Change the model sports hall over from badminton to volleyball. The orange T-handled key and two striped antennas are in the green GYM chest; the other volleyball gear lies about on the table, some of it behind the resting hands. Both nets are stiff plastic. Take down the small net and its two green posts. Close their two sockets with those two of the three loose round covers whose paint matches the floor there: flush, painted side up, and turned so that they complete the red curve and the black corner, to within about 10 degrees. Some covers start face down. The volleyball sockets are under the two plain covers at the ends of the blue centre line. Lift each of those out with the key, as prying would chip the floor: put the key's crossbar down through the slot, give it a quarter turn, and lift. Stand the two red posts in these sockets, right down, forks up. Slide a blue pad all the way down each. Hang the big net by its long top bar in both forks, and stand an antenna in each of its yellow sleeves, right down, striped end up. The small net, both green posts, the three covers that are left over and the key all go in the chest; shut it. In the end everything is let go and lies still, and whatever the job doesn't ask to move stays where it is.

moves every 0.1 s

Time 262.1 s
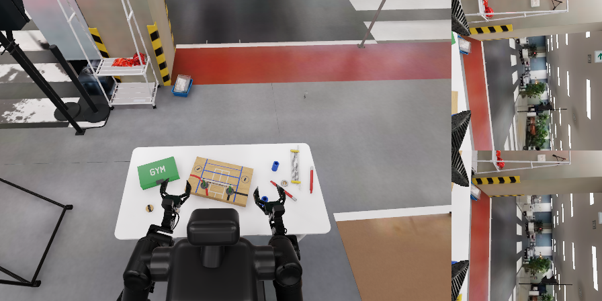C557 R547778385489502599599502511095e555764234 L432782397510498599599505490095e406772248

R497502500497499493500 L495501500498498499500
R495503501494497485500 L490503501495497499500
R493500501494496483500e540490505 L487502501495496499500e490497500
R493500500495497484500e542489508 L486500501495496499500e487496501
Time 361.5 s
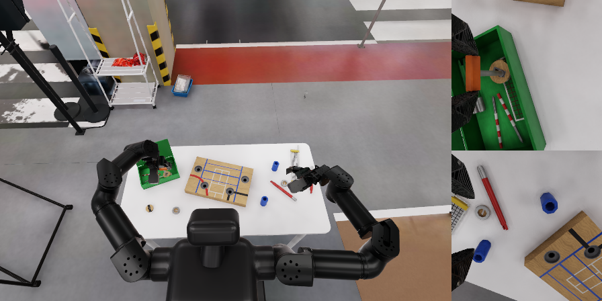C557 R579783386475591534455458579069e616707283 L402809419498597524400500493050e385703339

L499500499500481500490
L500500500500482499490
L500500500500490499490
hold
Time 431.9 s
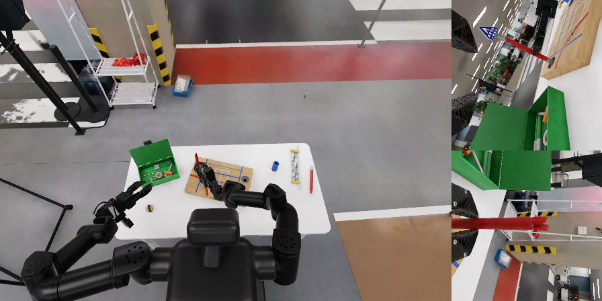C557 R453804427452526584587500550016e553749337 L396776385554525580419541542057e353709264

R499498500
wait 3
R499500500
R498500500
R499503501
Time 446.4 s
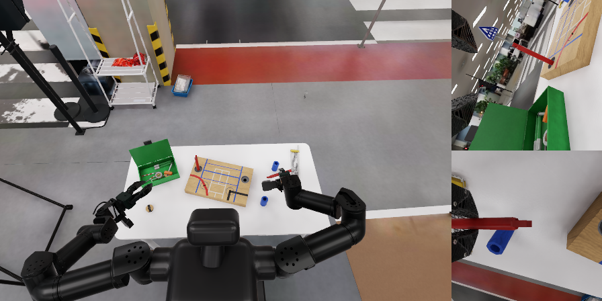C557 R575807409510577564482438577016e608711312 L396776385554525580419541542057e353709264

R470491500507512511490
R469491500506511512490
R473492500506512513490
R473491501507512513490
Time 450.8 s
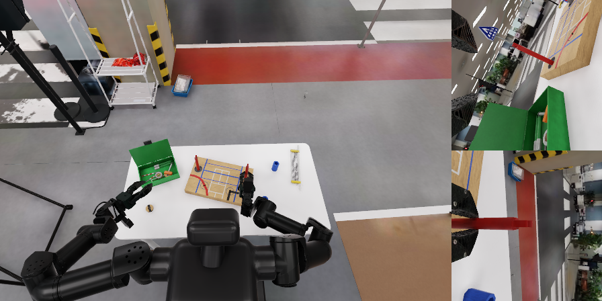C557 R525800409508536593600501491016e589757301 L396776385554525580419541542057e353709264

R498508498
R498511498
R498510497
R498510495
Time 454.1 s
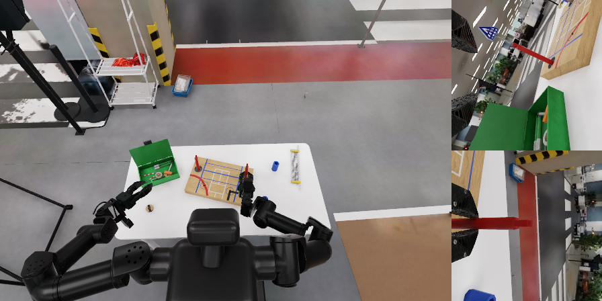C557 R524800408508537593600500492016e590757301 L396776385554525580419541542057e353709264

R500506500
R500506500
R500507500
R500507499
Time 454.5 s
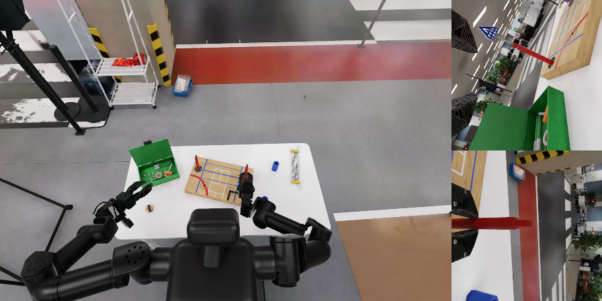C557 R524802409508537593600500492016e589757301 L396776385554525580419541542057e353709264

R501504499
R500502499
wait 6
R500509500
R500517500
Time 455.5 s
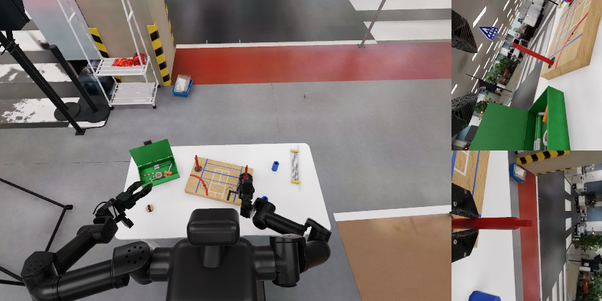C557 R524805408508537593600500492016e588758301 L396776385554525580419541542057e353709264

R500512500500500500524
R500503500500500500524
R500500500500500500521
R500499501500500500509
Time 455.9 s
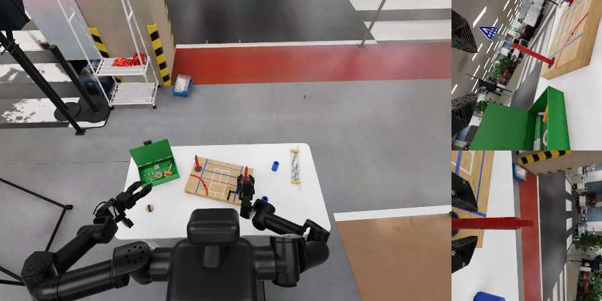C557 R524807408508537593600500492037e588759301 L396776385554525580419541542057e353709264

hold
R500498501
R500498501
R500498501
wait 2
R500494487
R499489473
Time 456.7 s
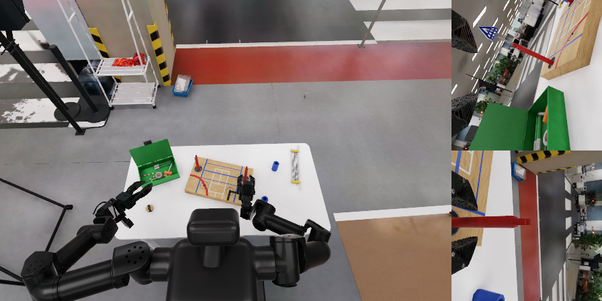C557 R525805405508536593600500491038e589758300 L396776385554525580419541542057e353709264

R502492464499500500505
R507496463498500500505
R507499475
R510503477498499500511
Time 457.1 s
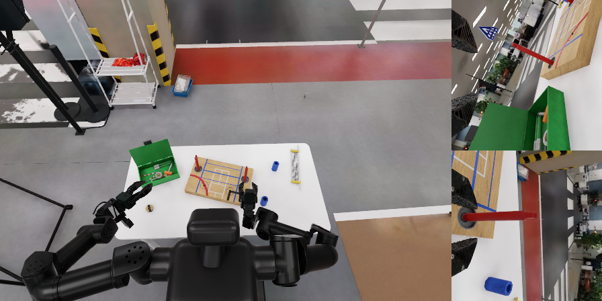C557 R527803393508538592600500491043e595754294 L396776385554525580419541542057e353709264

R517504472498500500510
R519506469497500500507
R518507469497500500513
R520506469497500500511
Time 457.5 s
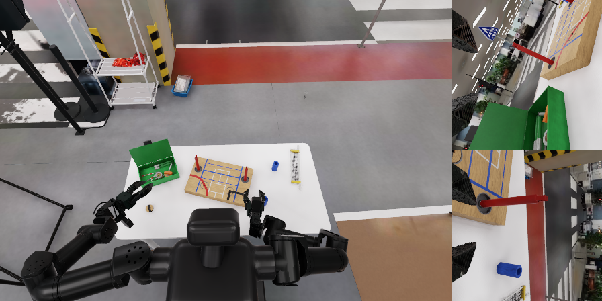C557 R535804382509541591600500491056e602748288 L396776385554525580419541542057e353709264

R519508470496500500508
R519511472496501500513e512485483
R519513473497501500511e510487484
R518512476497500500508
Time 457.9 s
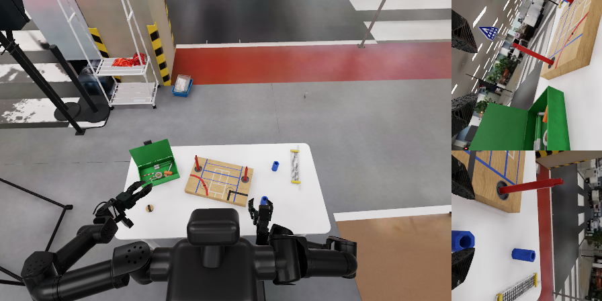C557 R543808371510544589599500490069e606742283 L396776385554525580419541542057e353709264

R512510483
R508512491497500500505
R507515495497501500500
R508514496
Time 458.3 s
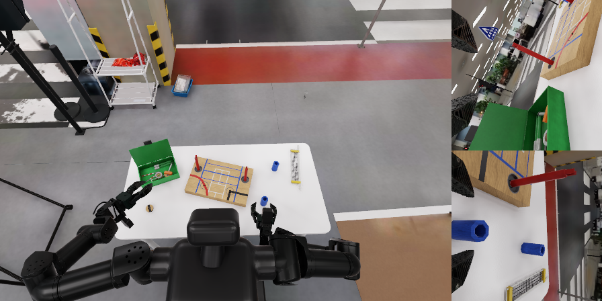C557 R546812368510547588599499489074e608739281 L396776385554525580419541542057e353709264

R506512496498500500500
R505510497
R505509498498500500500
R504509497
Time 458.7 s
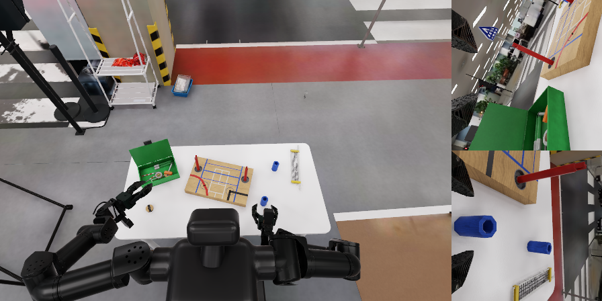C557 R548816368510549587599500489074e608739281 L396776385554525580419541542057e353709264

R504508497
R504509497498500499500
R503507498
R501502499
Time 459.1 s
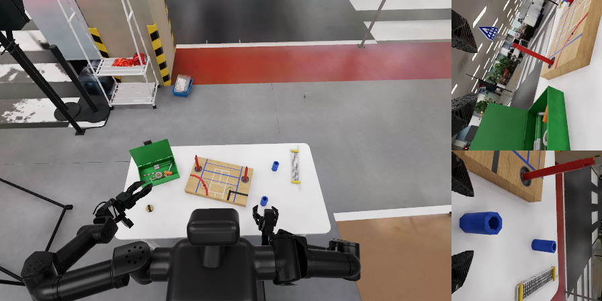C557 R549818367510551586599499489074e608740281 L396776385554525580419541542057e353709264

hold
hold
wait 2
R500506508500501500489
R500511517500501500489
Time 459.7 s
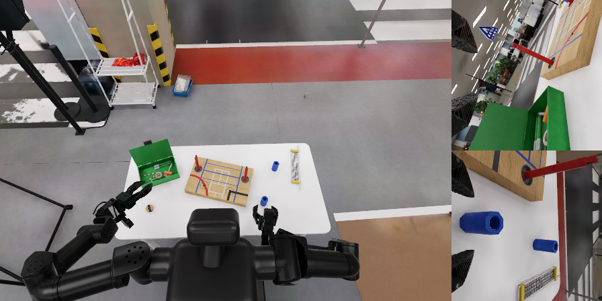C557 R549820368510551585599499489070e607741281 L396776385554525580419541542057e353709264

R501510520501501500485
R502507518501501500490
R502506513500500500494
R502505512
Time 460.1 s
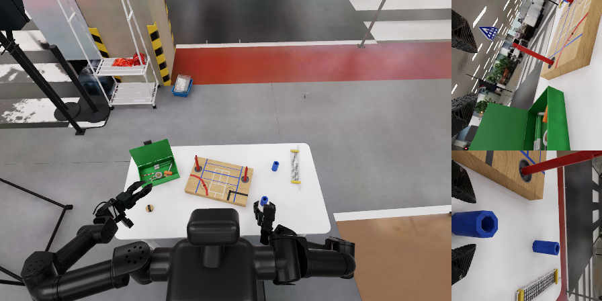C557 R550823374511551585599499488058e605744283 L396776385554525580419541542057e353709264

R501503507501500500460
R500500503501501500460
R500499501500500500460
R500500501500500500465
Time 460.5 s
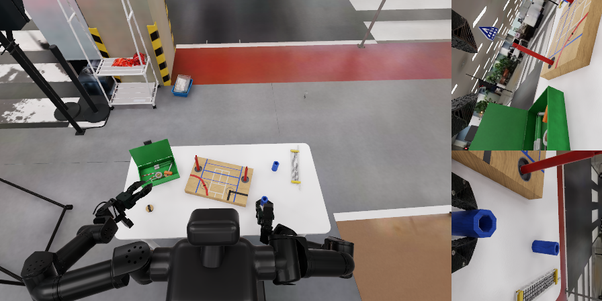C557 R550824375511551586599499488036e604744283 L396776385554525580419541542057e353709264

R500500501500500500465
R500500501500500500465
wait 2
R499482502
R498464503500498500490
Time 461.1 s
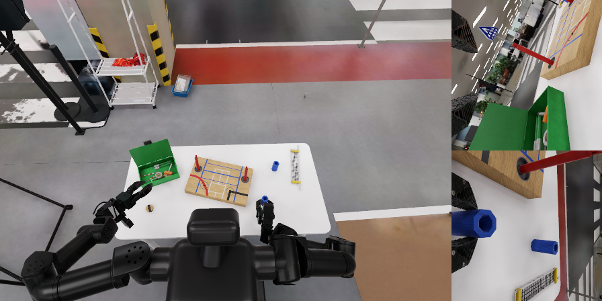C557 R550820375511551585599498488036e606741284 L396776385554525580419541542057e353709264

R491449511501493501490
R488446514500490500490
R484443519500489500490
R481443522500488501490
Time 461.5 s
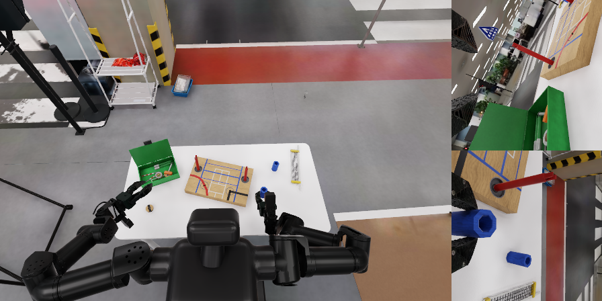C557 R545800381499554584600499502036e612727287 L396776385554525580419541542057e353709264

R478445527501488501490
R478447529502488500490
R475451532502486500490
R474454535503485500490
